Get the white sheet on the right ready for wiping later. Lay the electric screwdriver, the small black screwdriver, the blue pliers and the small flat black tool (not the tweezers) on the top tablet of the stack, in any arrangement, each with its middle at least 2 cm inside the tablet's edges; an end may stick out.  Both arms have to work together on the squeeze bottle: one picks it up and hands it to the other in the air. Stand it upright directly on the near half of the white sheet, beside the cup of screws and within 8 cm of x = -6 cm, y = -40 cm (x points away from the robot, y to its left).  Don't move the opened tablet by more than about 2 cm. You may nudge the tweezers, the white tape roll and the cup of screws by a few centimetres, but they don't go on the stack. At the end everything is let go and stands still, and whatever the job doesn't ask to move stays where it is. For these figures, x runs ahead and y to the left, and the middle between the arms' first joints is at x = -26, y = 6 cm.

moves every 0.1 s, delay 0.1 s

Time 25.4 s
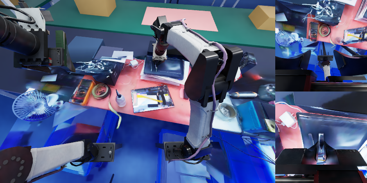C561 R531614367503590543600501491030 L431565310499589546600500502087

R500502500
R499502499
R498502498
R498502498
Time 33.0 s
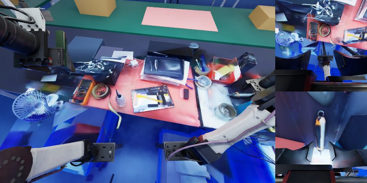C561 R667630316536593501502500400054 L431565310499589546600500502087

R503515502
R502517501
R502518500
R502515501
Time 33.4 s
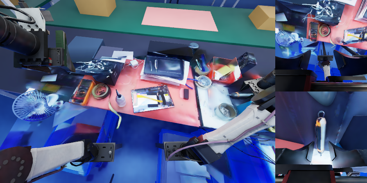C561 R667632317537593501502500400054 L431565310499589546600500502087

R502513501
R502511501
R501511500
R501511500
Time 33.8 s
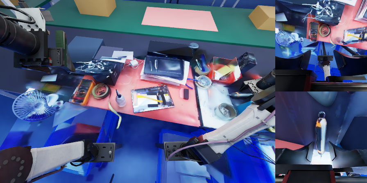C561 R668632317537593501502501400054 L431565310499589546600500502087

R500511500
R500510500
R500508500
R501505500
